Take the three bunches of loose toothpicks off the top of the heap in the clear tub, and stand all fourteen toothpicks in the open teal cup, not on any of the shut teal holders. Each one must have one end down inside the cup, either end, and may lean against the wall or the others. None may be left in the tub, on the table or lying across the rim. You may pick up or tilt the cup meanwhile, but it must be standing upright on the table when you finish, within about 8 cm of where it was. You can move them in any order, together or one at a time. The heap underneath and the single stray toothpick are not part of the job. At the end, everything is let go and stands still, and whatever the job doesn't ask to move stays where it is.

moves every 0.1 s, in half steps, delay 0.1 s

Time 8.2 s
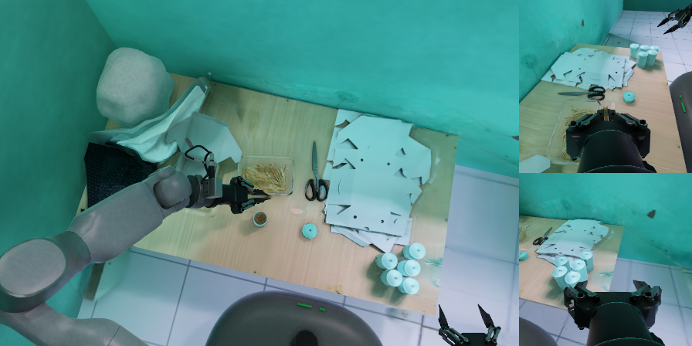C577 R625778227499559581600500501097e577738092 L510776293576565503502503400008e406663242

L496502478500496484500e472538472
L502496477501496479500e471542469
L497502474499496480500
L500498485500498485500
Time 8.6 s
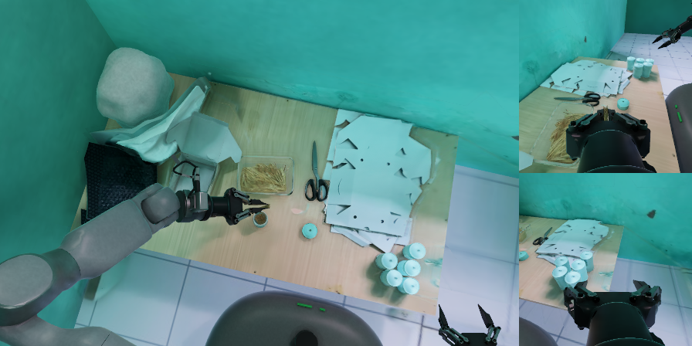C577 R625778227499559581600500501097e577738092 L509776287585553505505502400008e400671236

L497498490501498489500
L498498492501498489500
L497500490499498488500
L498500492499498488500
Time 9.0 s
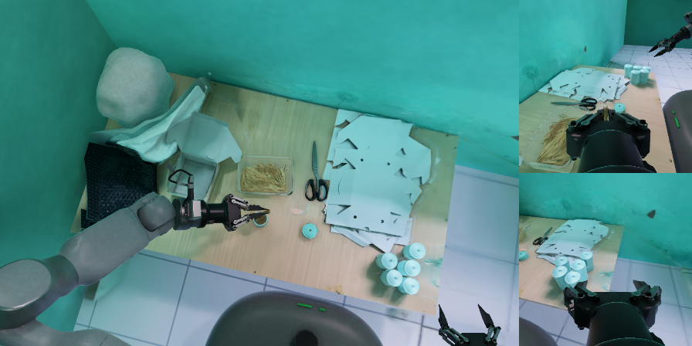C577 R625778227499559581600500501097e577738092 L509775284589545506506501400008e398674234

L498500492501496487500
L498500492501496489500e490524486
L497502497e491518488
hold
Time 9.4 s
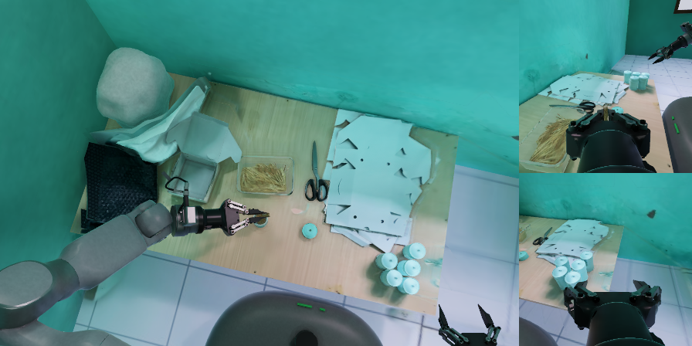C577 R625778227499559581600500501097e577738092 L509775282592538508509500400008e397677233

L501496504
hold
hold
L494516502
L492532500
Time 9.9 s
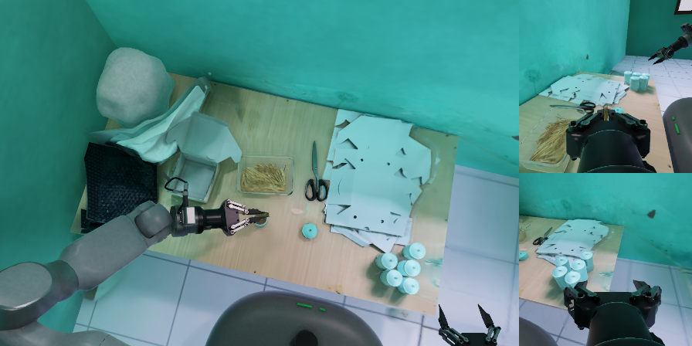C577 R625778227499559581600500501097e577738092 L509775282592537508509501400008e397678233

L490538501
L490532503e505520509
L493524504e498524501
L495514504
